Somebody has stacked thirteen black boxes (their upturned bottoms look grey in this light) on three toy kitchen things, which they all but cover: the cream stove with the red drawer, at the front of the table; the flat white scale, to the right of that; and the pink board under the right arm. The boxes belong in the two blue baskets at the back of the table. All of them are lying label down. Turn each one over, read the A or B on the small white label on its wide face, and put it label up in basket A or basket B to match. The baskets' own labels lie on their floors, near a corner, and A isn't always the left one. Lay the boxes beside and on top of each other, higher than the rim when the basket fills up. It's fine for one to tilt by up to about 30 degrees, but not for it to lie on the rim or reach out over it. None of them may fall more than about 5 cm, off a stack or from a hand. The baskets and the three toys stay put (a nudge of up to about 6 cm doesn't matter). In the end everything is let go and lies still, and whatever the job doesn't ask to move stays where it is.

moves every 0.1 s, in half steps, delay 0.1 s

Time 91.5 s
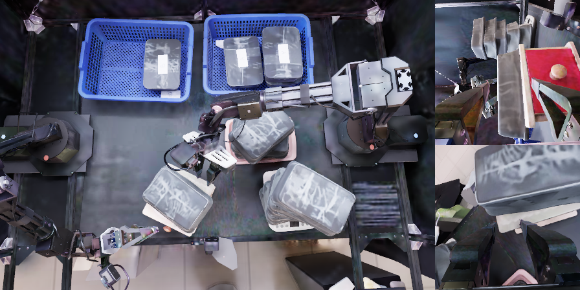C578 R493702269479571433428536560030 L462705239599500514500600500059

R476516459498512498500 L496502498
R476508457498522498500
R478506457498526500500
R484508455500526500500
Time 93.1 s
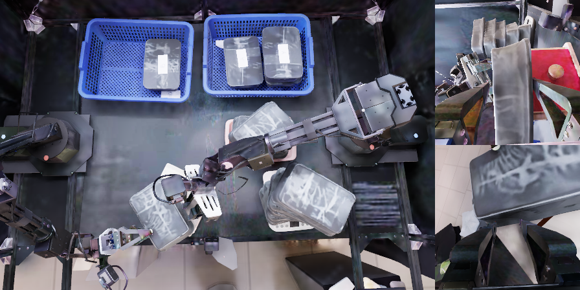C578 R481704249453571447462538585030 L461705238599500513499600500059

R490500498 L500500502502500500460
R492500496 L500500502500500498460
R494502498 L502504502500500500460
R494502498 L500504500500500500460
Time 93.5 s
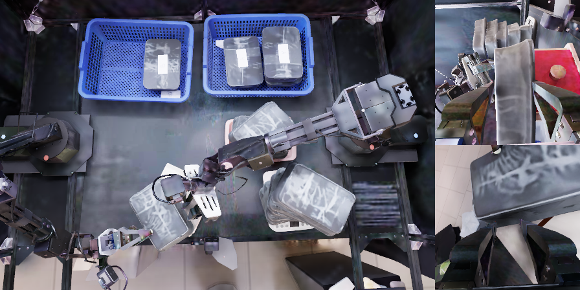C578 R481704249453571448462537585030 L461704238599499513500600500046

R494502498 L500504502500500502460
R496502498 L502504504
R496502500 L502504504
R496504502 L502504504
R496502502 L502504504
R496502500 L502502504
R496504500 L502504504
L502504504
R496504500 L502502504
R496504502 L502502504
L502502504
R496502500 L502504504
R506498504 L490486502
R516494511 L480472501
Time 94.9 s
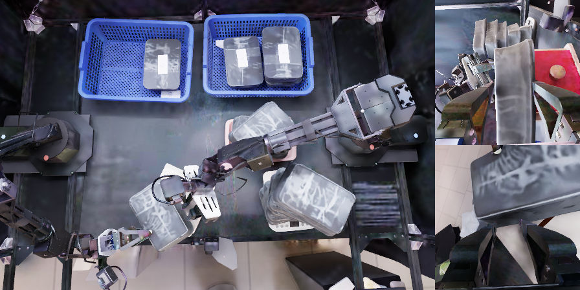C578 R481704248453571448462537585030 L461705238599500513500600500046

R533486521 L461450520478488497490
R547470528 L444432536454480492490
R550454546504506500500 L447430560427470485490
R547442562506512500500 L456434578409460478490
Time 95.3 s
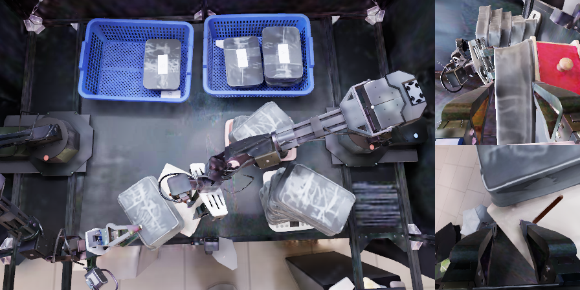C578 R486702250453571448462537585030 L454697242598502521502598481046

R544436580510520498500 L468446593403454472490
R544432590512526497500 L474450595405450468490
R540428594514530497500 L480454599408448464490
R538428596516532497500 L483454603410444460490
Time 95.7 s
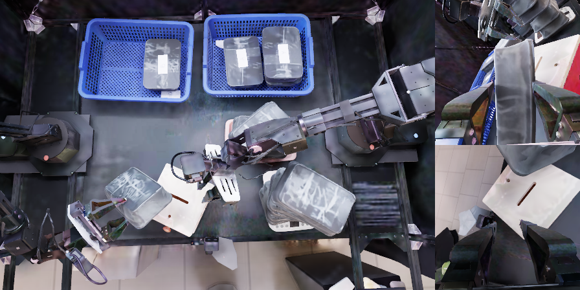C578 R492690262447574458474533591030 L448689257589506545530567432046

R538430598516534499500 L487452606414444454490
R536432598514536499500 L489452606416442450490
R536434600514540501500 L495454608418442448490
R534432598512542501500 L501456608420442446490
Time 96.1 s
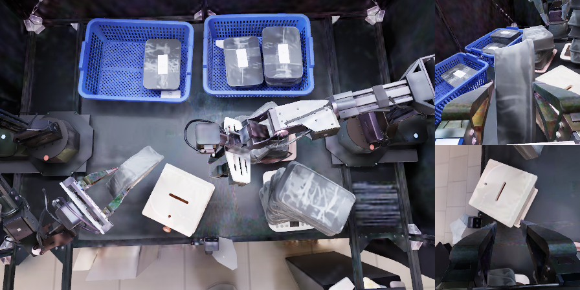C578 R498677277441577475495527596030 L446682275572516568568509427046

R532430594510544502500 L513462605420444446490
R528426593510544506500 L523468603418444446490
R524430585508540508500 L543470606418450450490
R522440579508538508500 L561470607416456454490
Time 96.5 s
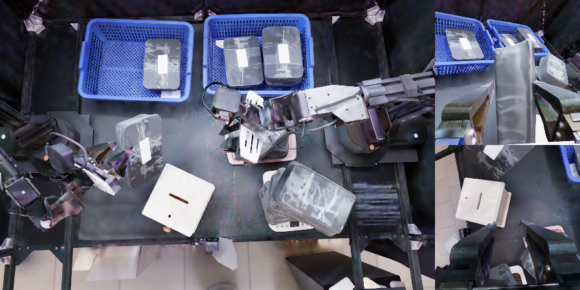C578 R503664291436576494520524595030 L449676294553534577581452466046

R519452565506532506500 L575468603428470465490
R516460555506526506500 L584466598439482471490
R510470542504520504500 L579466580457494480490
R510474536502518504500 L571470567469500485490
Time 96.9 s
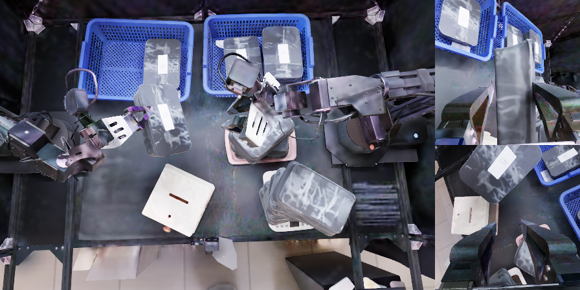C578 R506656301433574507536523591030 L461672312549557566570429510046

R505486528502512502500 L556474547478504489490
R503492520502508500500 L545478534486506491490
R501498514 L527486519494504496490
R501500514 L518492507
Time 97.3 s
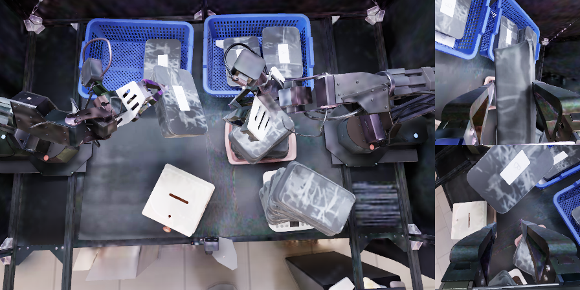C578 R507654303432573511540524589030 L470668320553562558564426521046

R499500512 L510492500
R499500512 L508494500504504502490
R500502510 L508492502506504502490
R500502506 L508494500506504502490
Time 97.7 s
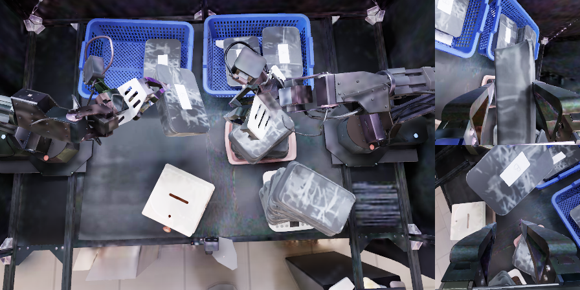C578 R507653304433573512541523588030 L470668320553563557564426522046

R500502504 L506494504
L504496502
hold
hold
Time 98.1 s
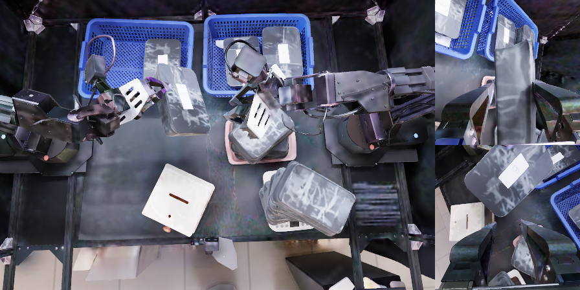C578 R507653305433573513541523588030 L471667321553562557565426520046

hold
R508502496504494498500 L489506512496504502490
R516506495508490496500 L479514525494506506490
R524504493510486496500 L456530548490508510490
R531510489512482495500 L437546565485510515490
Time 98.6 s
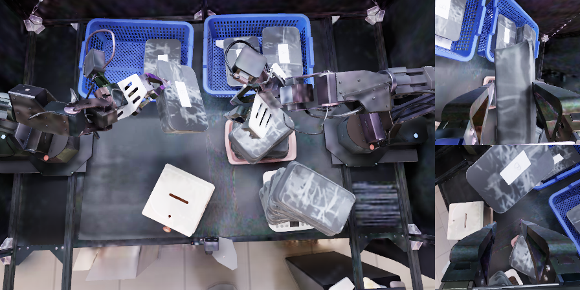C578 R508653305433573513539520590030 L470668323554564554567428518046

R541514486516476493500 L422556579481510515490
R549518480519472489500 L416560584481508511490
R559518477523466487500 L416560582482504507490
R565522475525462487500 L418560578482500505490
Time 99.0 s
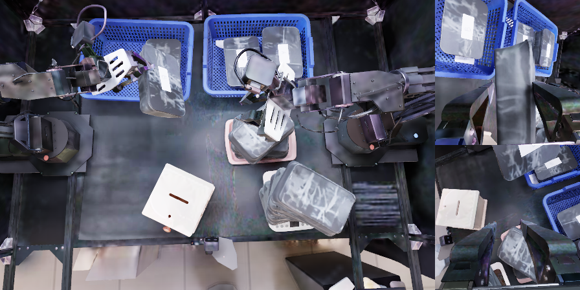C578 R515654304434574512527509596030 L456675339551573546575436517046

R569522473527456487500 L421558573484498501490
R571524473527454487500 L423556571486496499490
R573526475527454487500 L425556571488496497490
R571526473527454487500 L423558573490496496490
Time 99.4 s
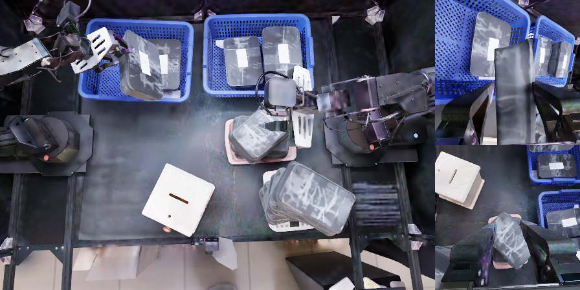C578 R526655300436576508501490600030 L442684354549577541578440518046

R571528471525452487500 L427558571494500494490
R571530473525452487500 L431558571496502494490
R569530471523452487500 L443558560502512494490
R570532467523450487500 L454556550506518496490
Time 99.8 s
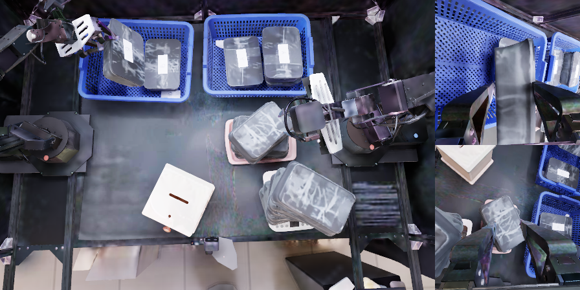C578 R538657296438579503472475593030 L428693368551577539580441512046

R570534465519450489500 L471558533508520498490
R570538463516450491500 L485560521508518498490
R566540461512454491500 L504564508504510496490
R564542459508456490500 L514568499
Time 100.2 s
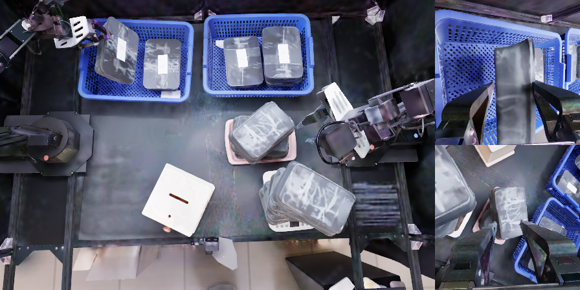C578 R550660291441581494445466577030 L422703375555575538582443495046

R560544457504458490500 L526564493496496496490
R558544455502460492500 L536560492496496496490
R554542454500464492500 L540548490496498496490
R552540454498466494500 L535538490494496496490
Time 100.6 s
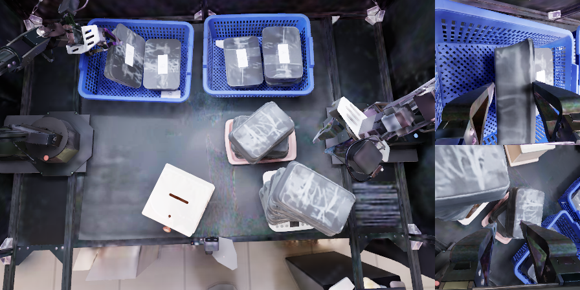C578 R560665284446582482428465560030 L426713376555574538581442494046

R544538460496472494500 L527526489494496498490
R540538462494476494500 L518520491
R534536465494482492500 L514514491
R531532467494486492500 L512512491
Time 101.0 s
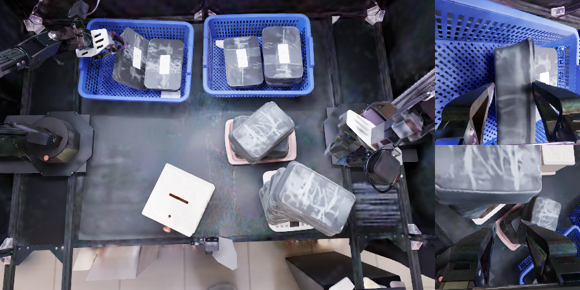C578 R568668278450581471419468550030 L430717376555574538581442495046

R525528473494490492500 L509512488496498498514
R521528477494492492500 L507510488496500498514
R517526481496494492500 L505510486496500498512
R517526481496496492500 L505508486
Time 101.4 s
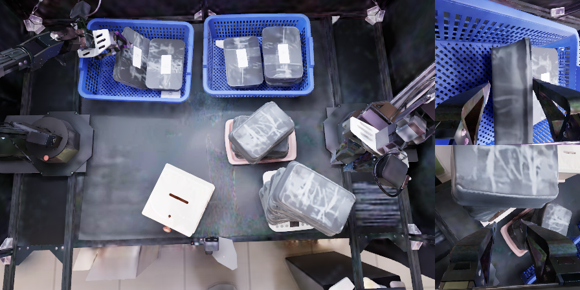C578 R571670275452581465416471546030 L430718376555574538581442495058

R515524483498496492500 L501508486
R509520488500498494500 L499508486494498502500
R506520492502498494500 L492502492498500506500
R504520494502498494500 L486498493500500510500
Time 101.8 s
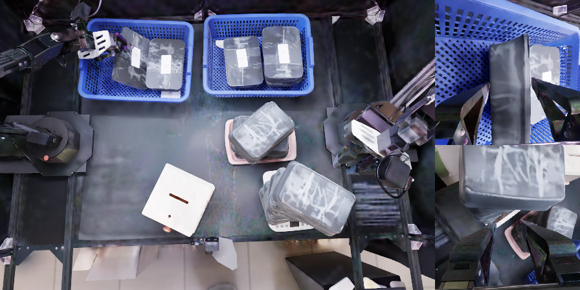C578 R573670273453580462416473546030 L430719375555575537582442497059

R504520494502498494500 L480492497501500514500
R502520494502498494500 L476490501501500516500
R502514496 L474486503503502518500
R500510498 L472486505503502520500
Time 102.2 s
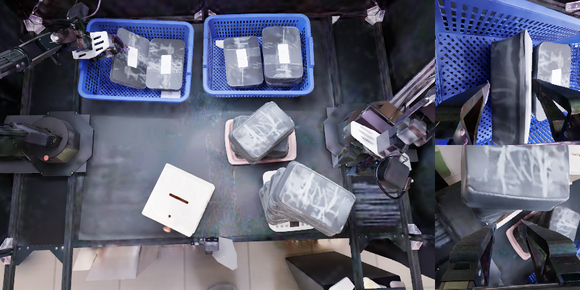C578 R573672273455581462415474545030 L426719374547580536587450498059

R500506500 L470478505503500514500
L472472505504500508500
L476452505502500492500
L480434507501498478500
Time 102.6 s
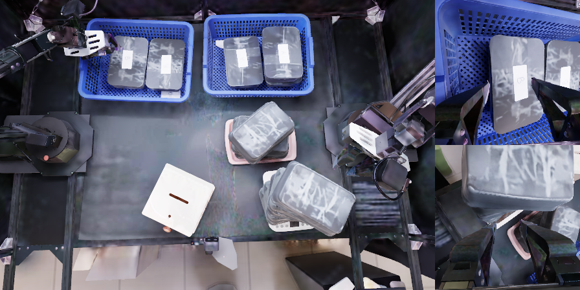C578 R573673273456581462414474545030 L420716374541584536590458495059

L484438507501496474500
L492444506501494474500
L500464504501496484500
L502480504500498492500
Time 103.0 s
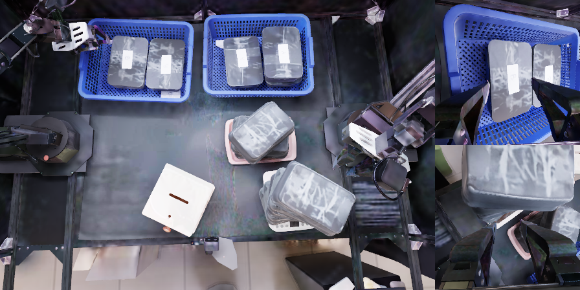C578 R573673273456581462414474545030 L417707374550578536585447496059

L504490506
L504492506
L502492506
L502492506
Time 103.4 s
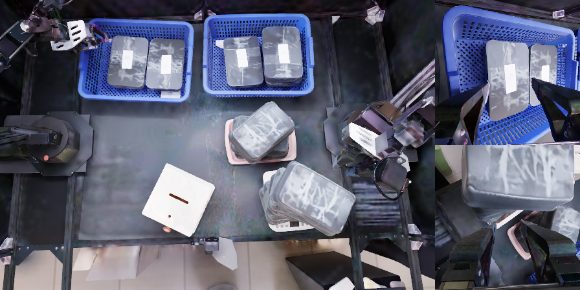C578 R573673273456581462414474545030 L417706374552578536584446496059

L502494504
hold
hold
hold
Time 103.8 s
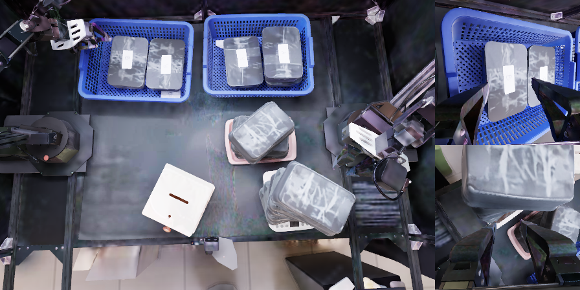C578 R573673273456581462414474545030 L418706374552577537584445497059

L511498484510516508500
L525496469519536517500
L538496452527552523500
L545500442529558527500
L553500428537572532500
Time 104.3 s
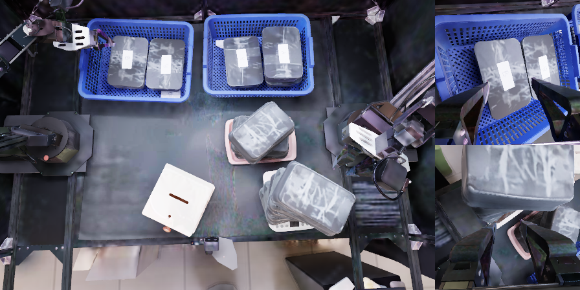C578 R573673273456581462414474545030 L422703370552577536585456472059

L560500417542584536500
L564500411546592536500
L564500411549594534500
L562498413549596532500
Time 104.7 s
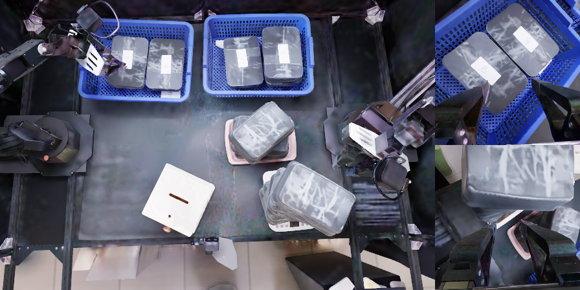C578 R573673273456581462414474545030 L433701357553579531563487424059

L560500415551596532500
L562498415551596528500
L564494415553596526500
L566490417555594522500
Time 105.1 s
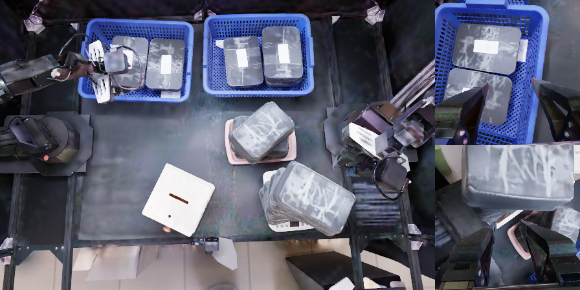C578 R573673273456581462414474545030 L444700342555580524507524403059

L568486417557594521500
L570486417559594519500
L570488417561594517500
L572486415563592515500
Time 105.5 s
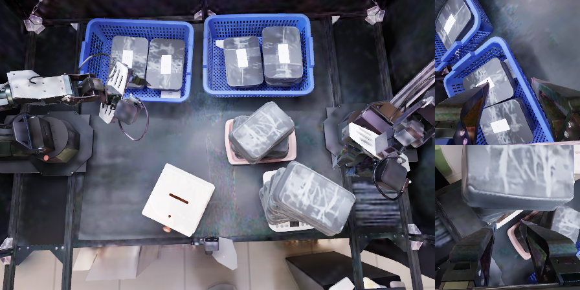C578 R573673273456581462414474545030 L455698328558579520451553431059

L574482415563590513500
L574482411567590513500
L574482411570588511500
L574482409572584509500
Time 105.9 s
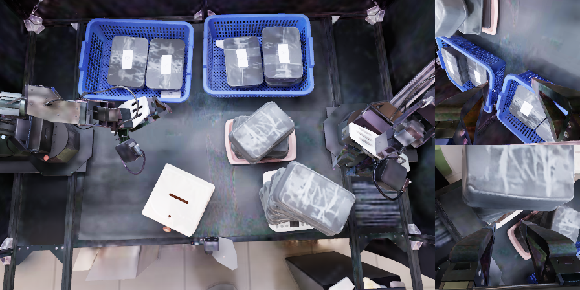C578 R573673273456581462414475545030 L468695313561577518423563494059

L574480407574582507500
L574480407578580507500
L574482405580578506500
L574478403584576504500
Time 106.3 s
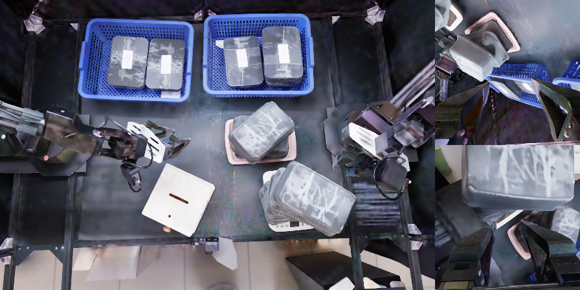C578 R573673273456581462414474545030 L481692297567572520434545560059

L576476401586574502500
L577474399590568500500
L577472397592564496500
L579470397594560494500
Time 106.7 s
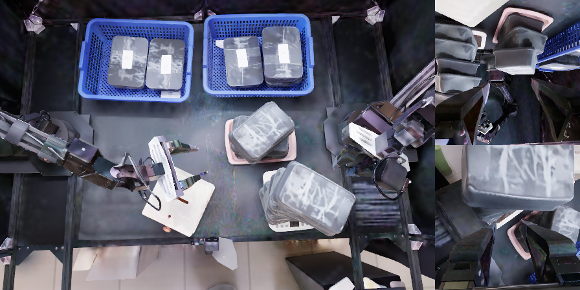C578 R573673273456581462414474545030 L495688280575561524470499595059

L581468397598556492500
L583464398601550490500
L585460398603544487500
L587460396605538485500
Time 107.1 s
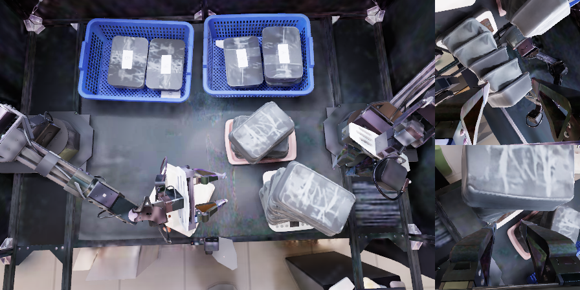C578 R573673273456581462414475545030 L510685263586543529501442582059

L589456394605534483500
L594454402601528480500
L598450408597522478500
L593456440573514479500
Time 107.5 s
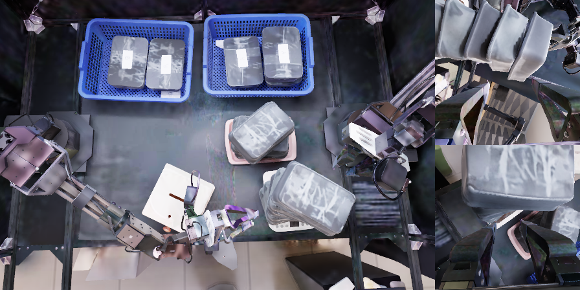C578 R573673273456581462414475545030 L527681246594517530508405529059

L584462466549508482500
L564466493525504487500
L550470510510500492500
L524472509502500494500
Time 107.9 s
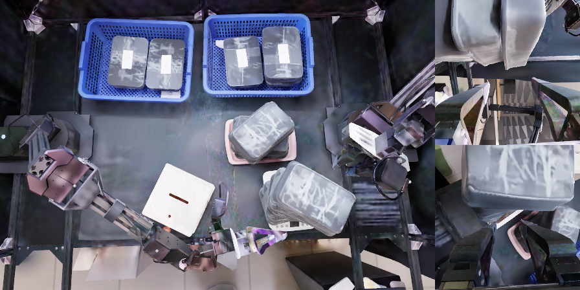C578 R573673273456581462414474545030 L541680240596503527503400501059

L508472502
L498472496
L496472496
L496474498
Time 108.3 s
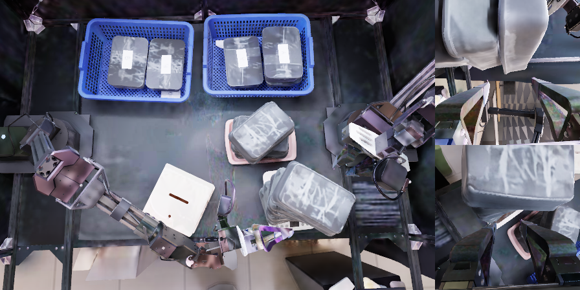C578 R573673273456581462414474545030 L544679241596502527502400501059

L496472496
L496476498
L496478500
L496480500
L496482498
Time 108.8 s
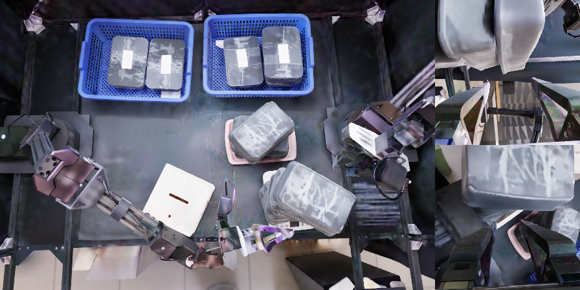C578 R573673273456581462414474545030 L544678241596501527501400500059

L498490498
L498496498
L498494500
L498498500
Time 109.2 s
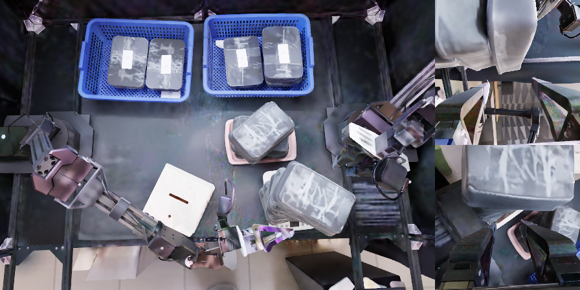C578 R573673273456581462414474545030 L544676241596500527500400500059

hold
L500504498
L498504496
L500506498
L500506500
L500504500
L500504500
L500504500
hold
L500504500
hold
L514502505
L524500509
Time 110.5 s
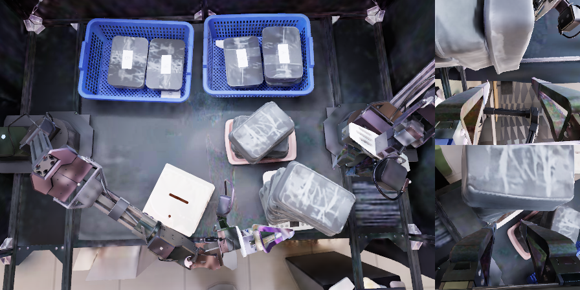C578 R573673273456581462414474545030 L544676241596500527500400500059

L539498518
L551506526
R498502494500502500500 L549506530
R495504488 L539506524
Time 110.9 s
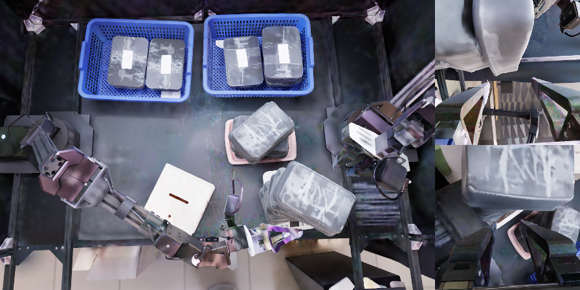C578 R573673273456581462415475545030 L549675241597500526500400500059

R493508478502504500500 L525508515
R491512472502506500500 L516506511
R491512468502506500500 L510506506
R489510467 L508506508
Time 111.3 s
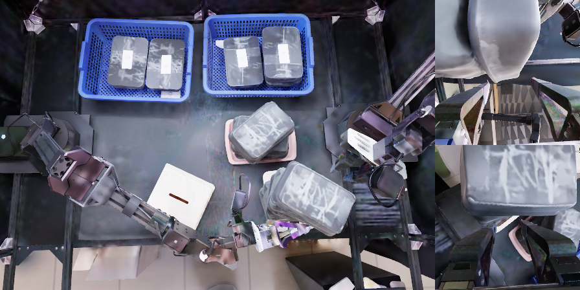C578 R572674269455582464416475549030 L552675243596500526500400500059

R489506471500508502500 L508508508
R489500475500512502500 L506506506
R491496472500512502500 L506504508
R491494472500512502500 L506504508
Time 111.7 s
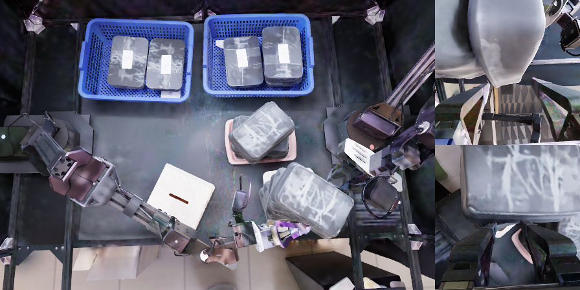C578 R570676265453582468420475554030 L552675243596500526500400500059

R489492469500514502500 L502502504
R487490469500516504500
R487492471500514504500
R487490471500512504500
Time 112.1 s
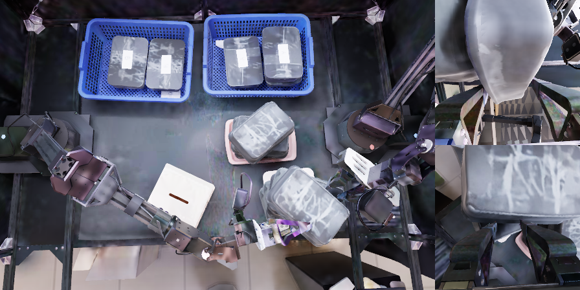C578 R569677260450582473425475561030 L553675244596500527500400500059

R491490484498508502500
R496490492
R498492496
R498492498
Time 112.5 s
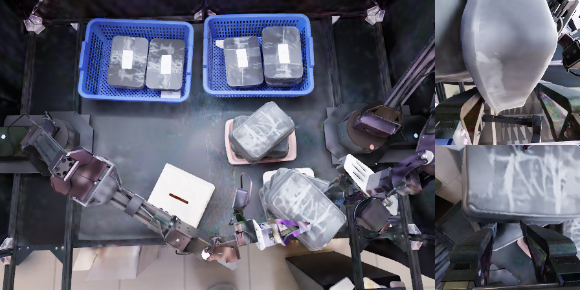C578 R567677257449582475428475564030 L553675244596500527500400500059

R498490496 L500498498500500500460
R500490496 L500498500500500500460
R500492498 L500500500500500500460
R500494498 L500500500500500500460
